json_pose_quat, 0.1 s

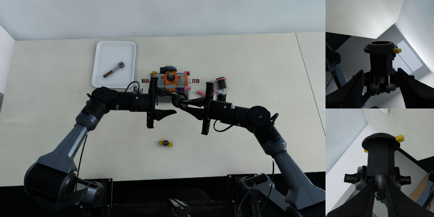R 244 -45 327, 31 90 -32, -79 5 -61, 14. L 257 -7 314, 7 -96 -28, 80 -12 59, 54. Camera -5 42 993, 34 -2 -94, -3 -100 1
{"right": {"position": [0.244, -0.045, 0.327], "rotation": [0.562, -0.670, 0.460, 0.157], "gripper": 0.014}, "left": {"position": [0.257, -0.007, 0.314], "rotation": [0.549, 0.706, 0.376, -0.243], "gripper": 0.054}}

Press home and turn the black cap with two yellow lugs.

{"right": {"rotation": [0.562, -0.669, 0.461, 0.157], "gripper": 0.000}, "left": {"position": [0.263, -0.021, 0.308], "rotation": [0.551, 0.707, 0.378, -0.234]}}
